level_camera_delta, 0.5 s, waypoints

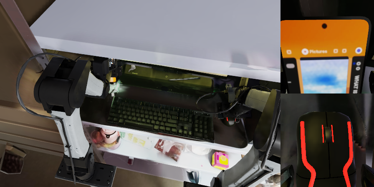R 399 693 403, 16 94 31, 99 -15 -7, 79. L -153 609 635, -2 32 95, 100 4 1, 95. Camera 718, 0 80 59, 100 -1 0

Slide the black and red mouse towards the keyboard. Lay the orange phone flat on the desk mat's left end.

R500500500500500500479 L499502500500500500479
